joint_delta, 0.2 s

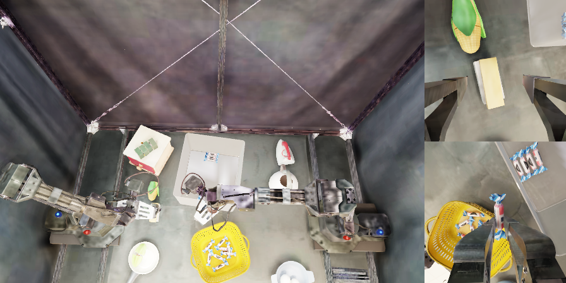R joints -2 21 -15 0 72 34, 18 32 175, 0 19 -98, 81 -58 -11, 9. L joints -14 -32 65 38 49 -117, 44 263 86, 36 -32 -87, -21 -94 26, 62. Camera -220 12 1243, 43 1 -90, 2 -100 0

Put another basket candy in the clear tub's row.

R398499492565480239491
